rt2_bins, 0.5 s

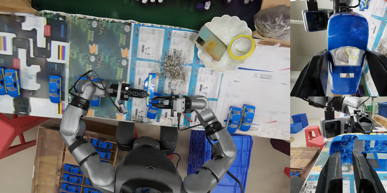R 228 5 154, -9 100 2, 99 9 -8, 14. L 253 35 152, 0 -100 -2, -10 2 -99, 48. Camera 363 53 804, -18 -2 -98, 12 -99 0

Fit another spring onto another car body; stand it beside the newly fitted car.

0 128 127 128 128 128 128 213 128 136 128 128 128 128 244
